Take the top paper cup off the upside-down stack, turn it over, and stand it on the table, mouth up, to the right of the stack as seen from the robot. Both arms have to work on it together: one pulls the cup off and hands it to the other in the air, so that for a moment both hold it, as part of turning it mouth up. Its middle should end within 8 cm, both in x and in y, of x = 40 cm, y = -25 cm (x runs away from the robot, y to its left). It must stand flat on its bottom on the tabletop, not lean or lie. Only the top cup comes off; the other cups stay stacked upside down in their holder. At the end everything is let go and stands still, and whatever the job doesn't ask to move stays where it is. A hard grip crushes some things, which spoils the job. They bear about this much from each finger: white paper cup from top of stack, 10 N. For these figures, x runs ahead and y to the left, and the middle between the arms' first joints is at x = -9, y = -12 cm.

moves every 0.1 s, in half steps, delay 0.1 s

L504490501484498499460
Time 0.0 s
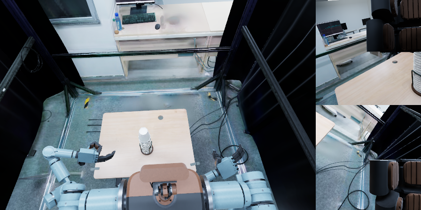C555 R603781352492563577400498491145e603777274 L396779360495536593600499506147e370766294

R494500500 L507478507467494496460
R494500500 L511470511467494496473
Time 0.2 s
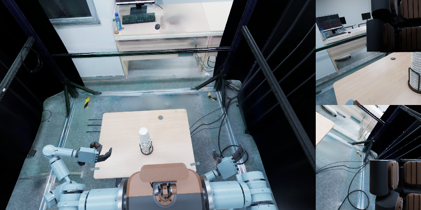C555 R603782352492563577400498491145e603777274 L396778359493545589600500507107e371765296

L511470511467496496481e475464528
L511470511467496496500e468460524
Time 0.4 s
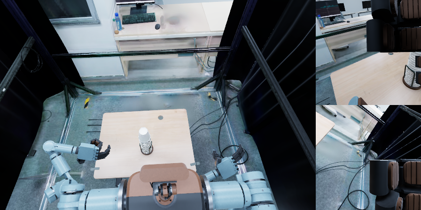C555 R603782352492563577400498491145e603777274 L398775360493557582600499509085e370762300

L509474508466494497500
L510472510466494495500
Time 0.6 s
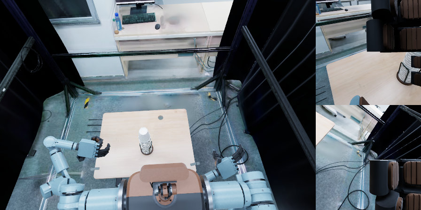C555 R603782352492563577400498491145e603777274 L399773360492568573599499511081e367758303

L511472511466496495500e489460534
L511470511467496496500e486458531
